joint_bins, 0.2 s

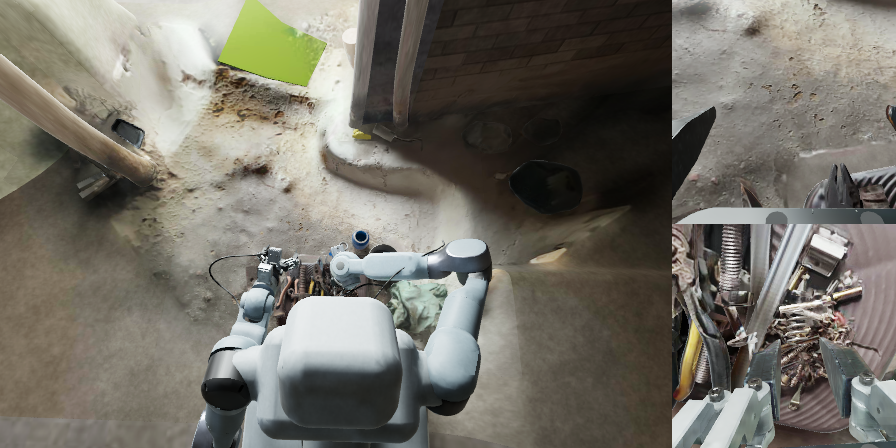R joints -3 67 -78 98 135 -20 65, 295 -12 147, 0 0 -100, 33 -94 0, 27. L joints 93 -75 -28 -115 -10 30 1, 411 214 231, 79 -11 -60, -15 -99 -1, 101. Camera 27 7 1533, 35 1 -94, 4 -100 0

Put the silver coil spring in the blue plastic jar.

123 131 129 121 129 135 128 70 128 128 128 128 128 128 128 255
